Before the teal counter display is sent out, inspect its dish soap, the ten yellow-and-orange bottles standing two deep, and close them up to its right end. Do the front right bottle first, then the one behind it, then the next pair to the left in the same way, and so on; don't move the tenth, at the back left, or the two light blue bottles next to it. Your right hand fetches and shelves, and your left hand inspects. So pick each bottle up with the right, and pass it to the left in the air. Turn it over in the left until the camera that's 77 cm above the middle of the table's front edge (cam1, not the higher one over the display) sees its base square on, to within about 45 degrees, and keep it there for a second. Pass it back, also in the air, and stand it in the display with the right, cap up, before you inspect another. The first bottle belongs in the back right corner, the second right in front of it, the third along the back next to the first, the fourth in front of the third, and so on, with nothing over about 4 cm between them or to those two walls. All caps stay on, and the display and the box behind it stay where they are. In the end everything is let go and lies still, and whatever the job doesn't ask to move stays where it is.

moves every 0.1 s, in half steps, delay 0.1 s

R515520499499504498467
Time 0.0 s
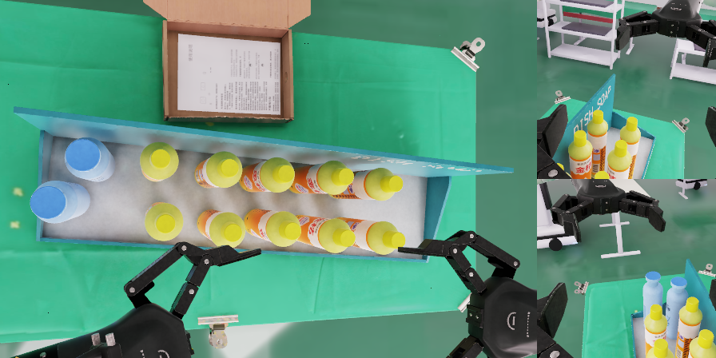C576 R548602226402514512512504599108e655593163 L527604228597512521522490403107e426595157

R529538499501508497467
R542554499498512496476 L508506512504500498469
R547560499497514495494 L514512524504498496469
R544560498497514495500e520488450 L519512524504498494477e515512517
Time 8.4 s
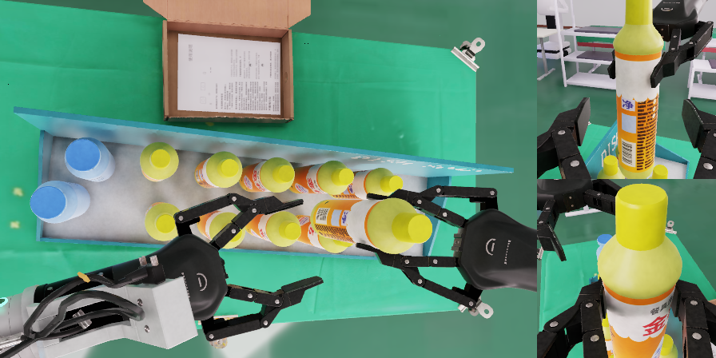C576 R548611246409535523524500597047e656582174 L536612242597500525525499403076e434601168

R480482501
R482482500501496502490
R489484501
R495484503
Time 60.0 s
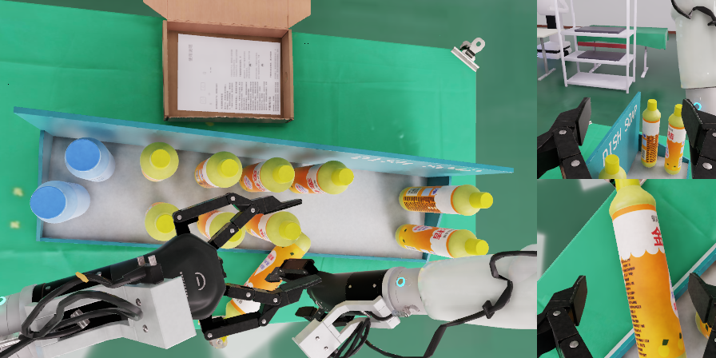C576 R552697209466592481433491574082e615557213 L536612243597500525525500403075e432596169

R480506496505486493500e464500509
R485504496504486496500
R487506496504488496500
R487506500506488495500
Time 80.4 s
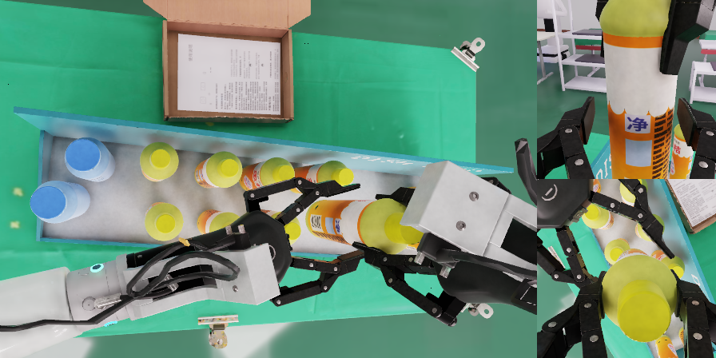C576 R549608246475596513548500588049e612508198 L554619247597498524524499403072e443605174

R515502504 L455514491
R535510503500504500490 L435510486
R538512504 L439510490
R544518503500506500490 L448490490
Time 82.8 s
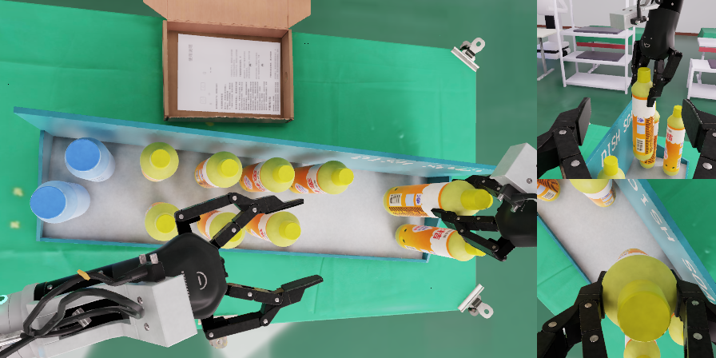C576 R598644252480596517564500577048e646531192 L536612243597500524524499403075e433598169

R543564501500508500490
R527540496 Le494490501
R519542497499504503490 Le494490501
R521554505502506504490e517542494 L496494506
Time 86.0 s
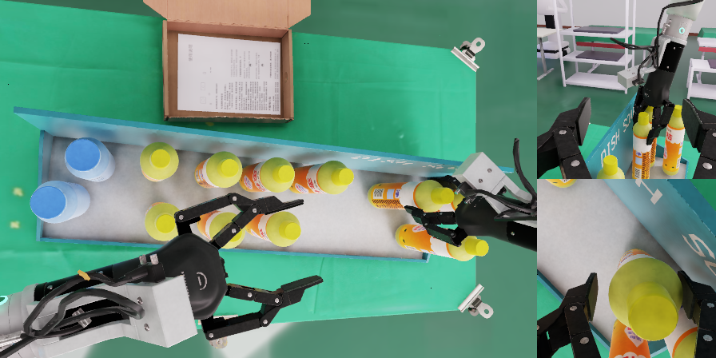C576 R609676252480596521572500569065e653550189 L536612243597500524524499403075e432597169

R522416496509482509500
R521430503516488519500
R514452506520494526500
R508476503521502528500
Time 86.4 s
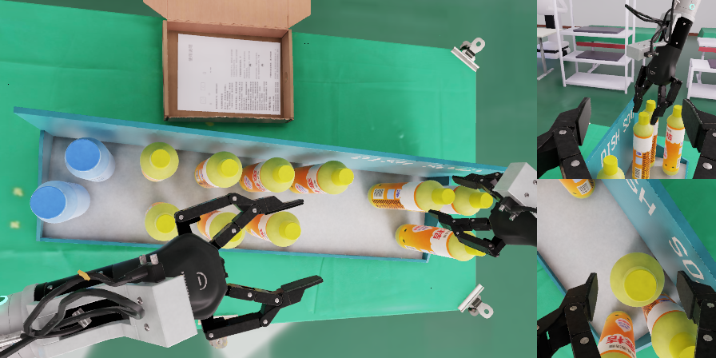C576 R610662252468591527562499578065e660548179 L536612243597500524524499403075e432597169

R498486505521506530500
R487492502520508530500
R487496502520512530500
R483500497519510529500
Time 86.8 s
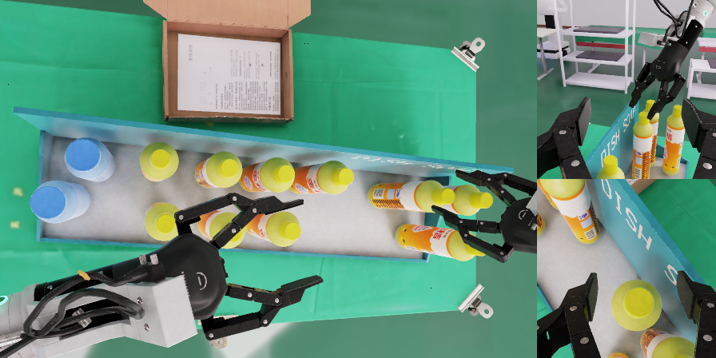C576 R607657255450576542562498578065e666555164 L536612243597500524524499403075e432597169

R482506491516512528500
R476510492517514530510
R474516484516514528510
R470524475514516529507
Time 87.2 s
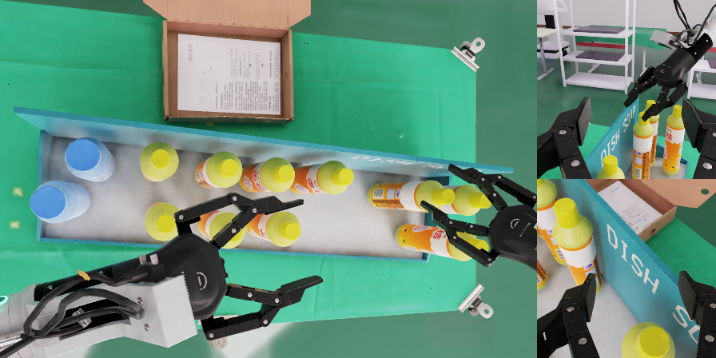C576 R600654257439556557566496575070e668563155 L536612243597500524524499403075e432597169

R462528474514516529500
R451542464513518527500
R447548461515522526500
R444556459510526524500
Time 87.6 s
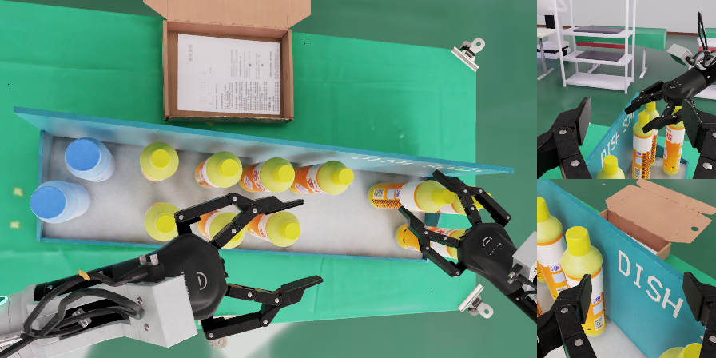C576 R592656255438535571574495567074e666578148 L536612243597500524524499403075e432597169

R447562461507526519500
R459548471504520513500
R465538479503518510500e446574440
R473524491503518505500e446562442
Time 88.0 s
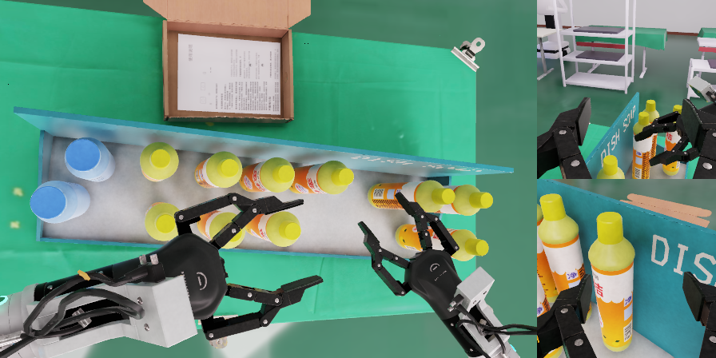C576 R582665249447524581583498555074e656598137 L536612243597500524524499403075e432597169

R475528486500516504500
R480524487500512504500
R491516496501508502500
R496508500501508502500
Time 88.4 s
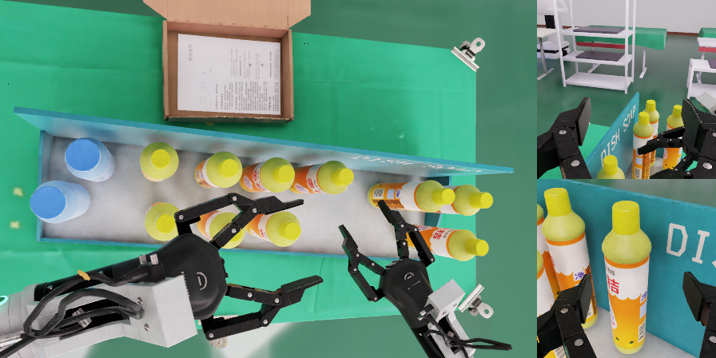C576 R576670246453521586588500548074e648607128 L536612243597500524524499403075e432597169

R498506501501510502500
R494510496500508500500
R494510496500508500500
R495510498500508500500
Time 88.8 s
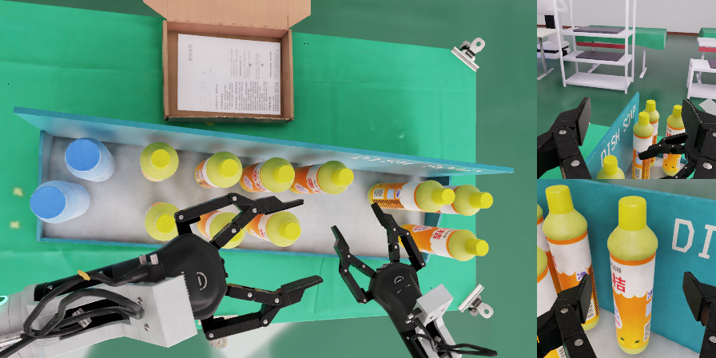C576 R574671246457521588590500544074e643611125 L536612243597500524524499403075e432597169

R495510498500508500500
R500506500
R503504501
R508502503
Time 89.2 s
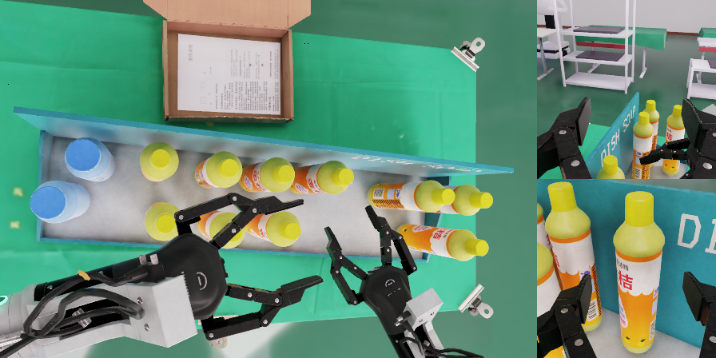C576 R572672245460520589591500541074e639613122 L536612243597500524524499403075e432597169

R508502503
R508502503
R508502503
R505502502
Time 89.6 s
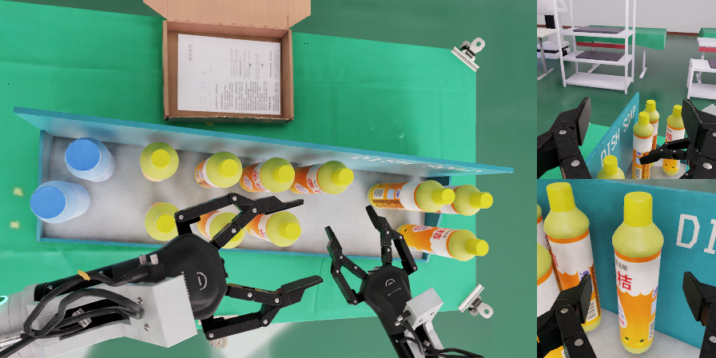C576 R573672245460520590591500541074e639613122 L536612243597500524524499403075e432597169

R504502500
hold
hold
hold
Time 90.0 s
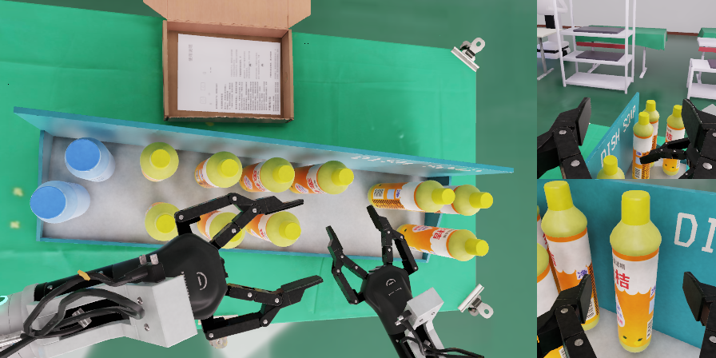C576 R573672245461520590592500540074e639613123 L536612243597500524524499403075e432597169

hold
R490516525
R481532547
R478518542
R476508546
R472514556
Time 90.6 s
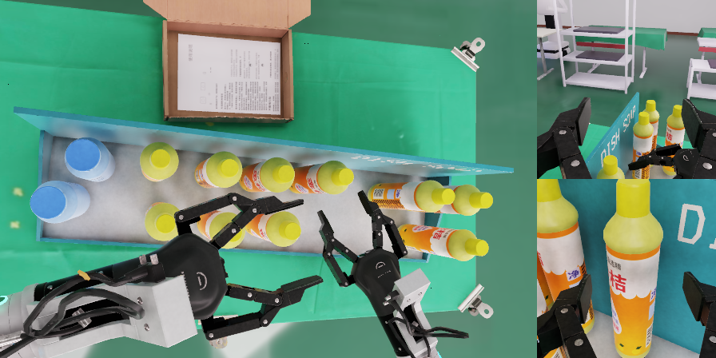C576 R571677252461521590592499540074e635617128 L536612243597500524524499403075e432597169

R477508547
R477500543
R477504543
R481500534
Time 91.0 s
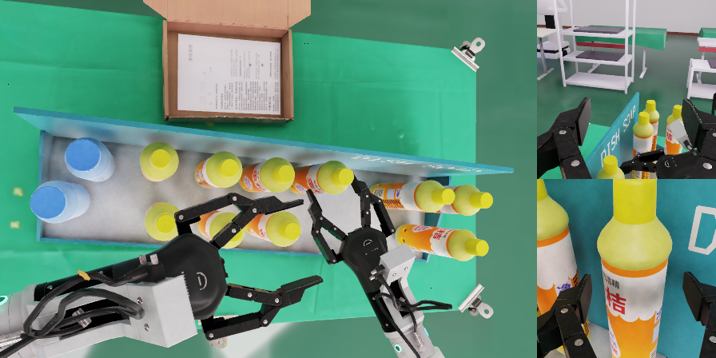C576 R567680261461521590592499540074e631621135 L536612243597500524524499403075e432597169

R488496517
R494500505501500502460
R495500503501500502460
R496498500500500500469
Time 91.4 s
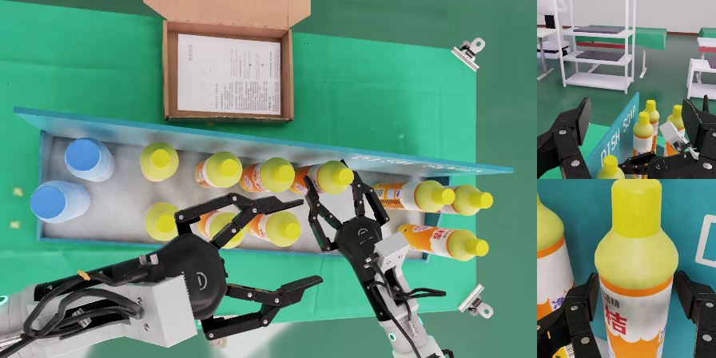C576 R566680264461520590592500540057e629622138 L536612243597500524524499403075e432597169

R496498500500498500484
R497498499500498500485
R498498501500500500486
R498498501500500500486
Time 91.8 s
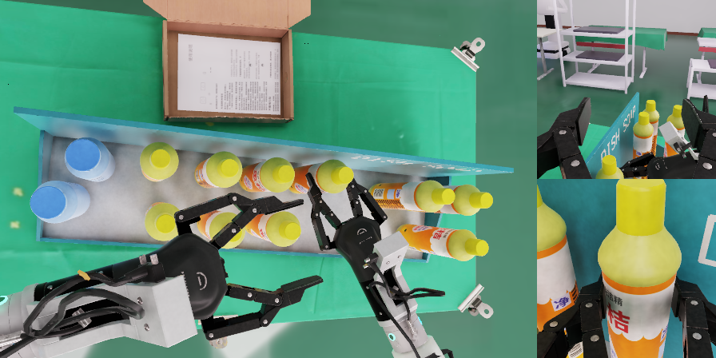C576 R565680264461520590592500540047e629622138 L536612243597500524524499403075e432597169

R500472500
R500448500
R502428490506496504490
R504428476510492506490
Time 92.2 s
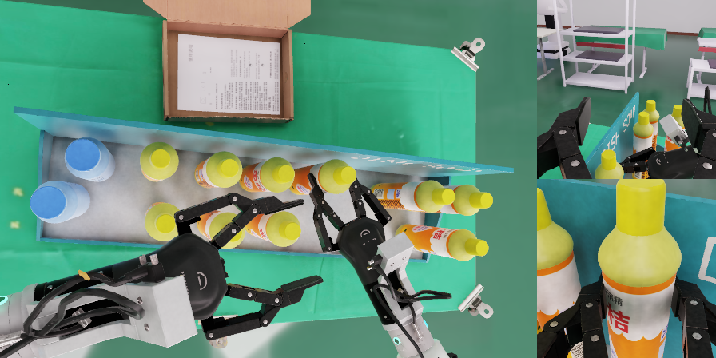C576 R565674263460520589591500541047e632620136 L536612243597500524524499403075e432597169

R502438468512480505490
R498438470513468504490
R501412497513464498490
R500382522509462496490
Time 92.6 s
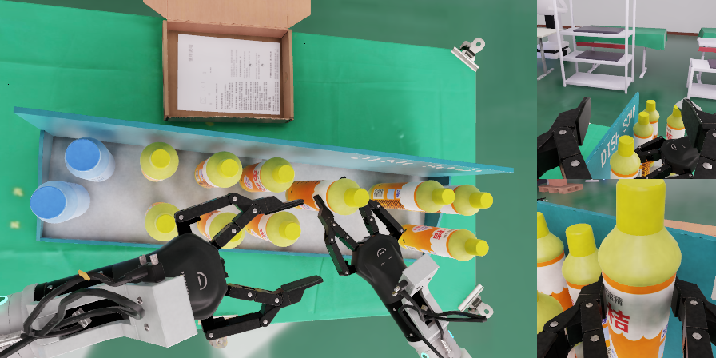C576 R563665256445514582583504555047e644611141 L536612243597500524524499403075e432597169

R493362530507462496490
R496366529507464492490e566386579
R488366517507464492490
R480368505507462492490
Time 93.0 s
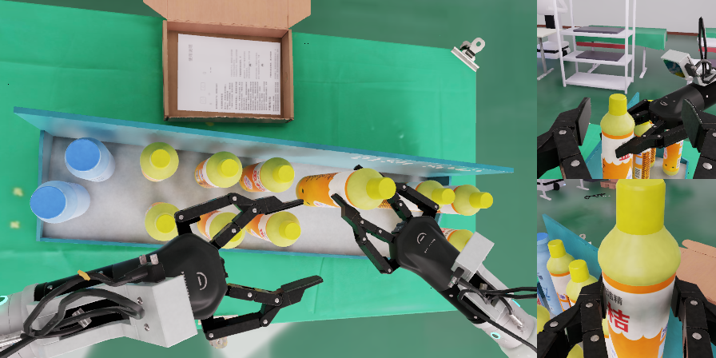C576 R559643257425516564565505576047e658591156 L536612243597500524524499403075e432597169

R469368491508462494490
R462368486511464495490
R457386477509468496490
R457402472507470496490
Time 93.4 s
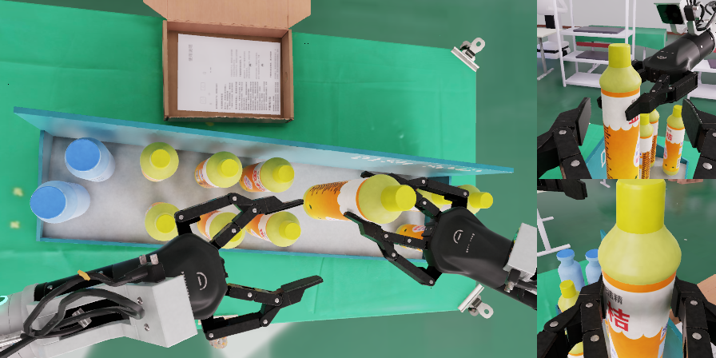C576 R552622252411519542543503590047e662574168 L536612243597500524524499403075e432597169

R462420474505476497490
R465432475505480497490
R478456487504488500490
R490474498505496502490
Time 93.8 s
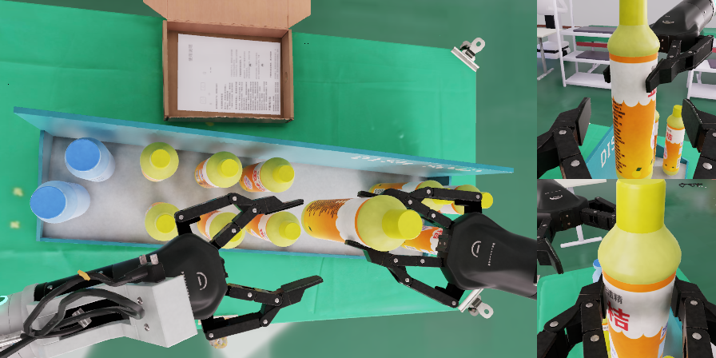C576 R546610247406521527528501596047e662566173 L536612243597500524524499403075e432597169

R497488504
R497488504
R499488503
R499488503
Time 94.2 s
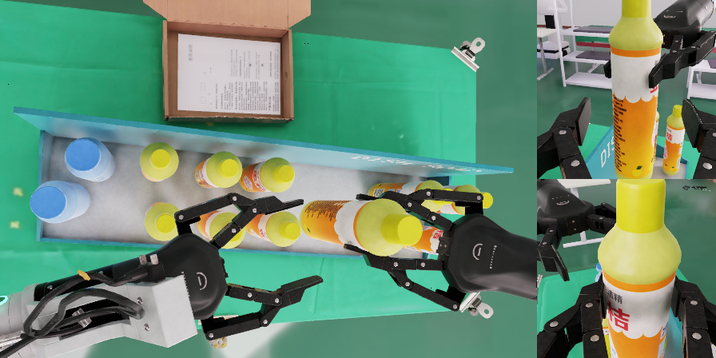C576 R545609246406521527527500596047e662566174 L536612243597500524524499403075e432597169

R499490503
R498494501
hold
hold
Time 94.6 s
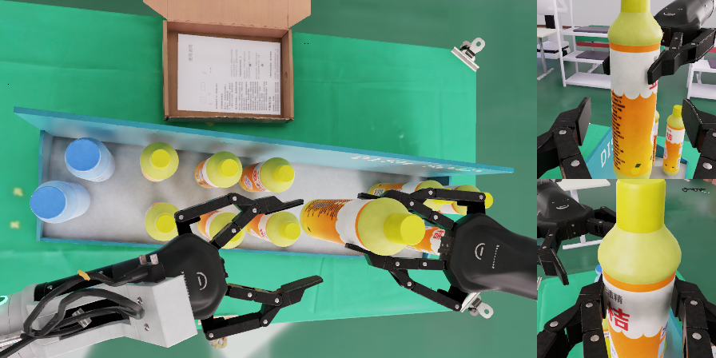C576 R545608247406520527527500596047e662566174 L536612243597500524524499403075e433597170

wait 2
L519522506
L539544512
L562542512
L573526513
L568510511
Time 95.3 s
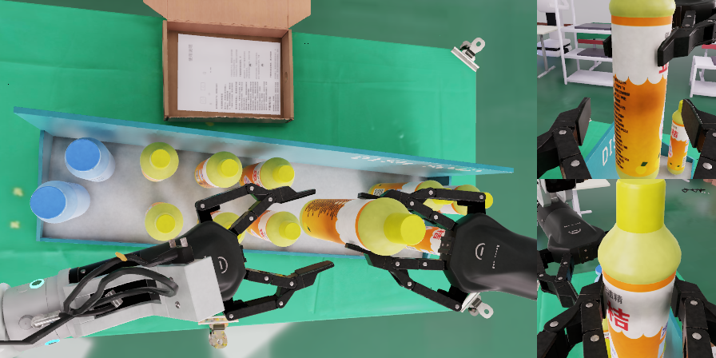C576 R545608247406520527527500596047e662566174 L544619246597501525525499403075e437601172

L560504508
L536502505
L520502499
L509500500500500500460
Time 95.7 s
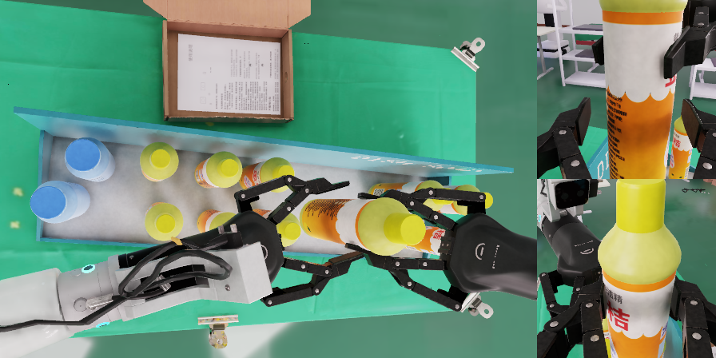C576 R545608247406520527527500596047e662566174 L553620247597500524524499403075e441604174

L505500497500500500460
L504502498500500500468
L500504500500500500485
L500502500500500500486
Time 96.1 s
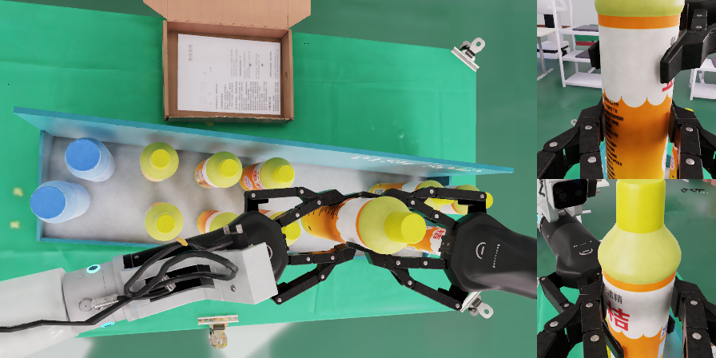C576 R545608247406520527528500596047e662566174 L554619247597500524524499403046e442604174

L500504500500500500487
L500504500500500500488
hold
R500500500500500500526
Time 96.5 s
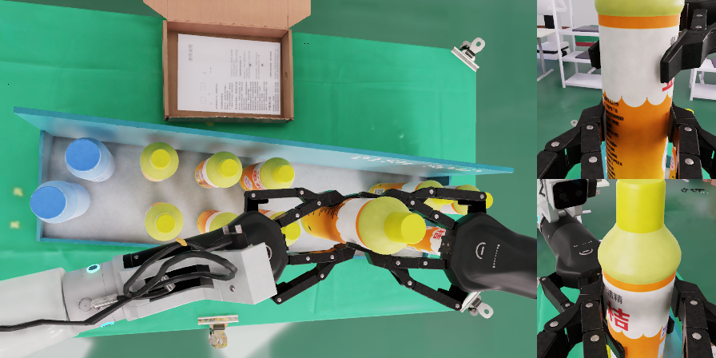C576 R545608247406520527528500596047e662566174 L554620247597500524524500403045e442604174

R502500499500500500526
R507500496500500500520
R516512496498500496506 L502482499
R543512492 L502482499
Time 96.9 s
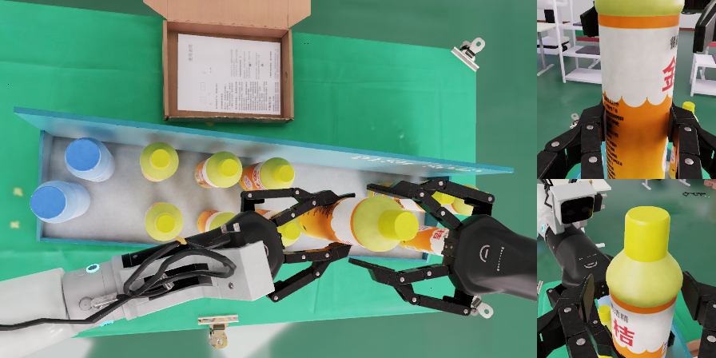C576 R545606246405519526527500596071e662565173 L553622247597501525525499403045e442604174

R567510487 L502488499
R553512494 L501494502
R553512494497502495500 L499496503
R563508491497500490500
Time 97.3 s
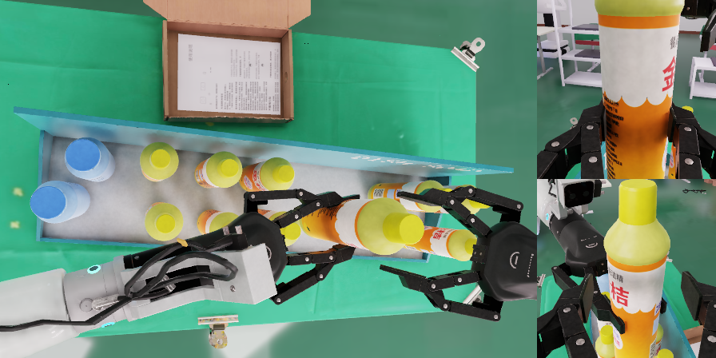C576 R554606244405520526526500596071e664564170 L554621247597500524524499403045e442604174

R568508497498502487500
R547504499498502492500
R538504501496500482500 L502500499472500494490
R537504502493500472500 L502500499450500489490
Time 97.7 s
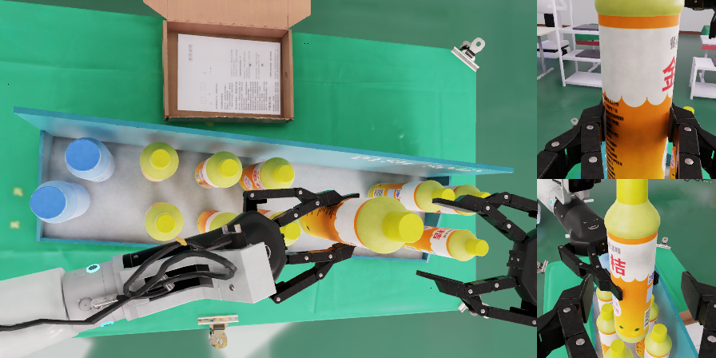C576 R564607242407527525526501597071e665560168 L554620247597500524524495403045e442604174

R532490511498500474500 L498502501460500491490
R525492510498498470500 L495502503437500485490
R520498504495498462500 L498502501403500477490
R508490503497498462500 L498500501398500475490
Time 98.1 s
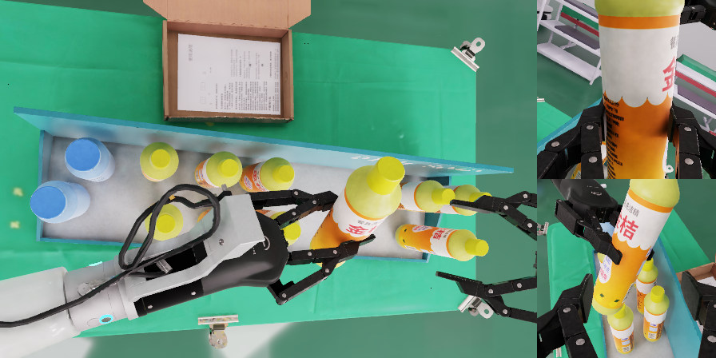C576 R570607242415547522526503596071e665551169 L554621247597500524520447418045e441602175

R503490505498498461500 L496500504401498476490
R495494503497498463500 L496502504406500477490
R487496502497496468500 L496500502414500480490
R492498502499496476500e473464536 L496498502439500486490
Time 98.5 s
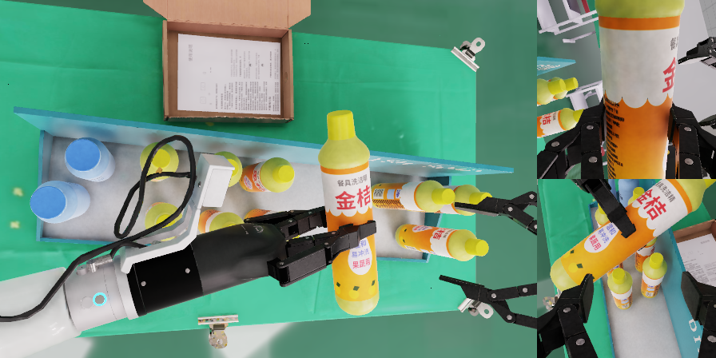C576 R569606241429568518527502596071e661540174 L554621247597500524506403477045e440600177

R492500502498498479500 L496498502434500484490
R491506500496500478500 L496504502409500478490
R493504499498498483500 L496502502442500486490
R497502504501498493500 L497500504440500487490
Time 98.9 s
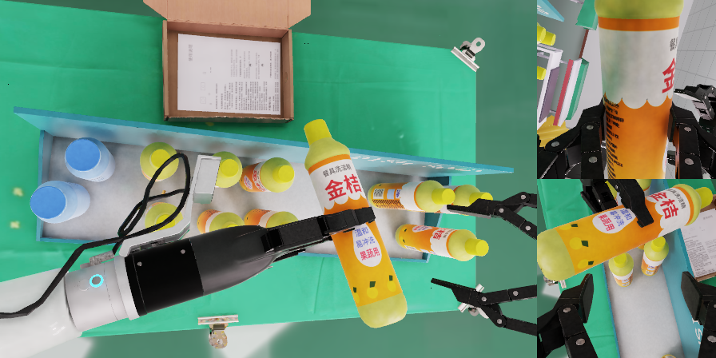C576 R567606240440578515526501597071e655533181 L554621246597500524492405531045e439597178

R504504504 L496502502406500477490
R506506504 L498502501413500478490e495494498
R506506504 L496500502428500482490
R505506506 L497502499462500492490
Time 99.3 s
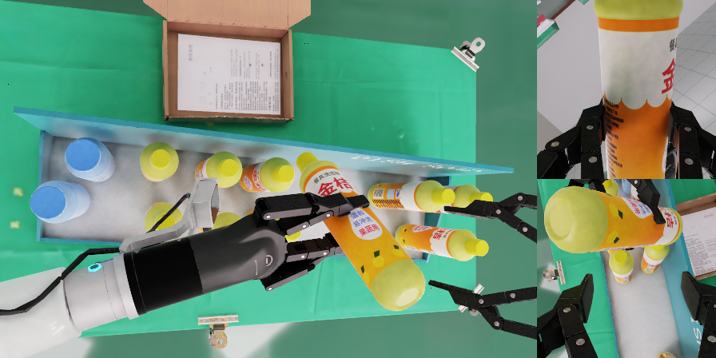C576 R567606240441579515525500597071e654531182 L554620247597500524480442579045e438596179

R503502505 L499504498494500501490
R502502504
hold
hold
